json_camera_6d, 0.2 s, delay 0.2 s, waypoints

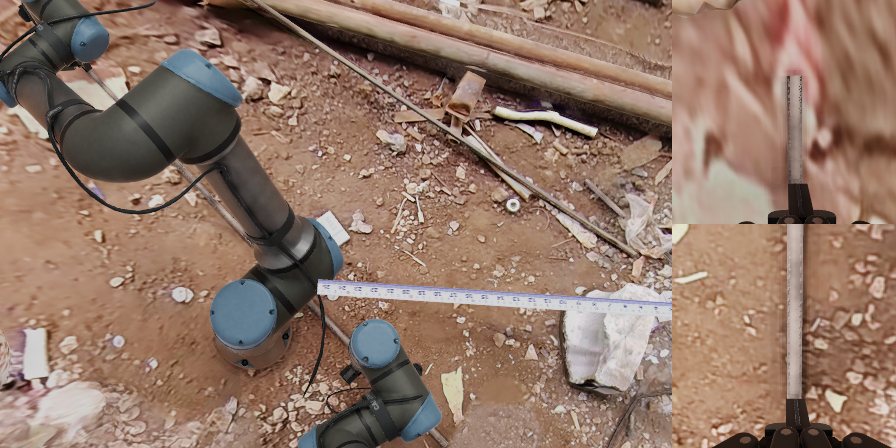R 60 259 1554, 0 27 96, -72 67 -18, 0. L -529 -337 1721, 0 27 96, 73 -66 19, 1. Camera 1608, 0 -27 -96
{"right": {"position": [0.060, 0.259, 1.554], "rotation": [0.692, 0.695, -0.196, -0.722, 0.667, -0.184], "gripper": 0.000}, "left": {"position": [-0.529, -0.337, 1.721], "rotation": [-0.686, -0.700, 0.198, 0.727, -0.660, 0.190], "gripper": 0.001}}

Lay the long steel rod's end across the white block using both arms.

{"right": {"position": [0.062, 0.261, 1.559], "rotation": [0.693, 0.692, -0.202, -0.721, 0.668, -0.186], "gripper": 0.042}, "left": {"position": [-0.529, -0.334, 1.726], "rotation": [-0.688, -0.698, 0.198, 0.725, -0.662, 0.190], "gripper": 0.042}}
